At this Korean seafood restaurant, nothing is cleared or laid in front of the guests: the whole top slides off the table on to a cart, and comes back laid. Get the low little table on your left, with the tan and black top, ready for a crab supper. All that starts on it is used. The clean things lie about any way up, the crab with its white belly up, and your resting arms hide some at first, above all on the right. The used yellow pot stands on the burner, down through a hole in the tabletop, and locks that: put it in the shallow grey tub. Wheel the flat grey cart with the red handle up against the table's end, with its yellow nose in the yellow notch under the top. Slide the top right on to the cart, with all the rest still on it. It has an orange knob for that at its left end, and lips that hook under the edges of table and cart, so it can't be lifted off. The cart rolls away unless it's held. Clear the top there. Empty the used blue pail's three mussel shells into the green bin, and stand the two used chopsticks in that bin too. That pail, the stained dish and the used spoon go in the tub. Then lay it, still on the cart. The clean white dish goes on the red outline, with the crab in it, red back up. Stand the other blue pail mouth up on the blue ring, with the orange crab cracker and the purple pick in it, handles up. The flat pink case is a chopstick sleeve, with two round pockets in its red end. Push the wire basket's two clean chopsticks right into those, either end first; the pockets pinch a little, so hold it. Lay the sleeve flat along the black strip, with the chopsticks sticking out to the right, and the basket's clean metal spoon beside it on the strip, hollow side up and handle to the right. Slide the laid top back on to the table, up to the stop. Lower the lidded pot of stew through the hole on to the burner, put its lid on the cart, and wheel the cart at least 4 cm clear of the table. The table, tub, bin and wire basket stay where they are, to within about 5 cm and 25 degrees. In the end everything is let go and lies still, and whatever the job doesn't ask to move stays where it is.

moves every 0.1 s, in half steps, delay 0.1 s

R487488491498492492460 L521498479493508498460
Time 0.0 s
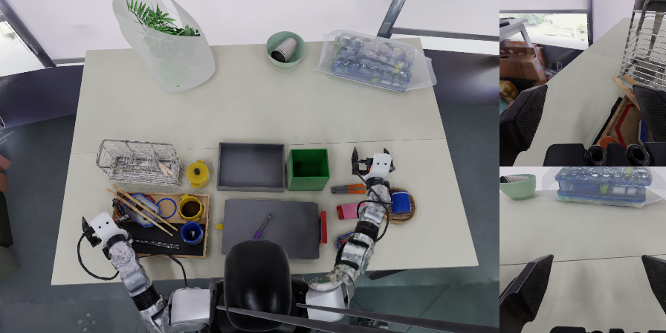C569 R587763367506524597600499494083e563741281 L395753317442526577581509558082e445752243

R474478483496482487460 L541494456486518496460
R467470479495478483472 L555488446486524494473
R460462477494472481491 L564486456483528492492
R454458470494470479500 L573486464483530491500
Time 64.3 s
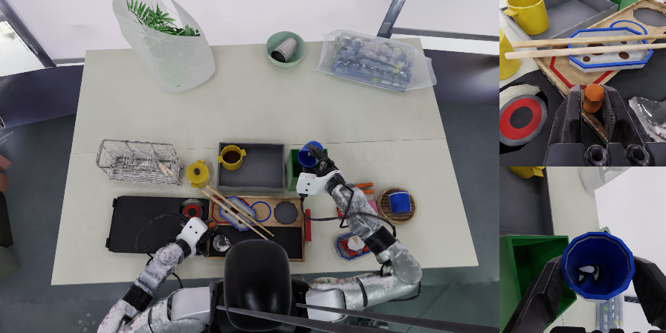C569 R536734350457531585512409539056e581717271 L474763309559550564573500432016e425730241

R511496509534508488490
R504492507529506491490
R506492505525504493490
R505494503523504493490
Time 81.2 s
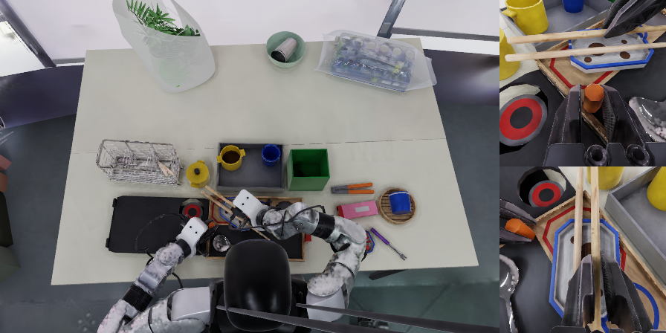C569 R491759320444571543557496582007e559731292 L474763309559550564573500432016e425730241

R524434526542488508494
R524434531546488507494
R524432532548488509494
R522428533549488510494
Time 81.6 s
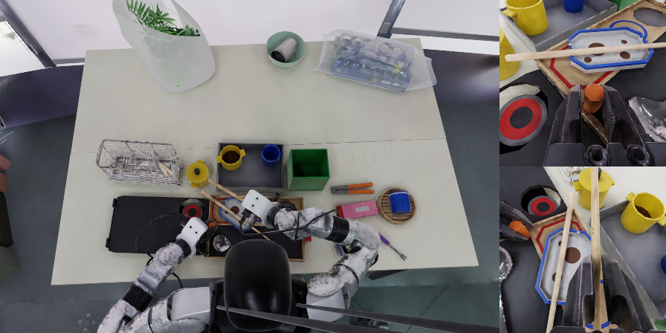C569 R496750323437558552550479584007e566727289 L474763309559550564573500432016e425730241

R522428533551488510494
R522426533551488510494
R522424533551486510494
R522424531551486510494
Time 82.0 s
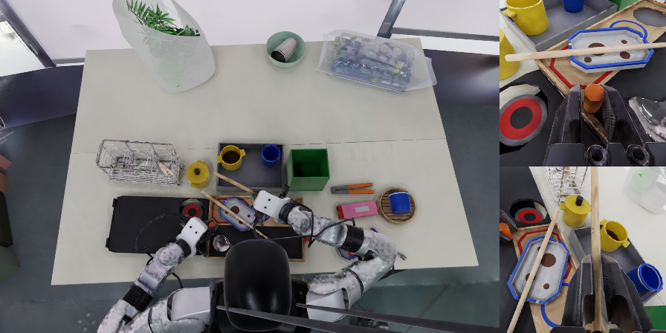C569 R501741327431541559545460580007e573724282 L474763309559550564573500432016e425730241

R522422531553486509494
R524424532553486509494
R526424532552486507494
R529424529552486505494
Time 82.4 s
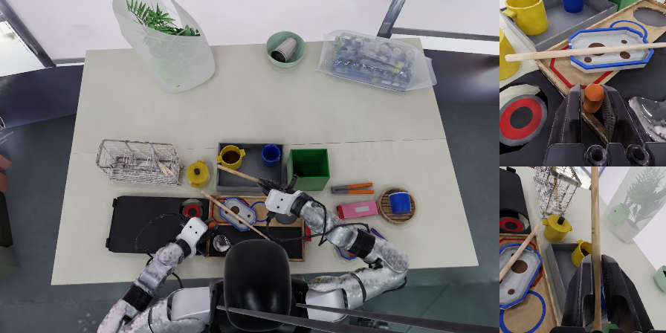C569 R505731331424521561540442570007e577722276 L474763309559550564573500432016e425730241

R531428528552486501494
R534430530551484497494
R536438529547484488494
R536444529543484483494
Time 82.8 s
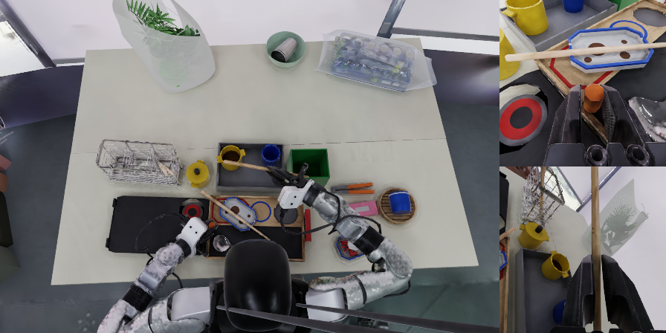C569 R510721336418507556532424556007e578721275 L474763309559550564573500432016e425730241

R535452525539484476494
R537460525535486471494
R534470523527490465494
R534474523525492463494
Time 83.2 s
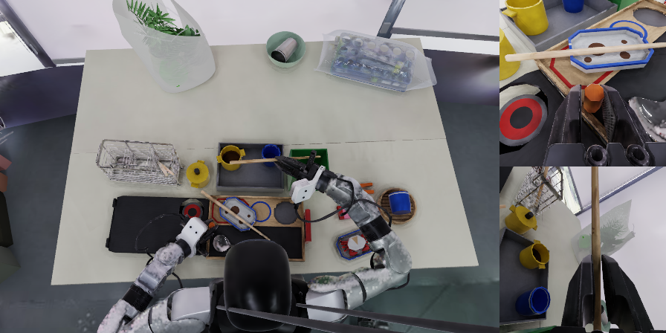C569 R514716340414512549511410542007e577719279 L474763309559550564573500432016e425730241

R532482522520494461494
R531490520515494460494
R528494519513496459494
R528494519513498459494
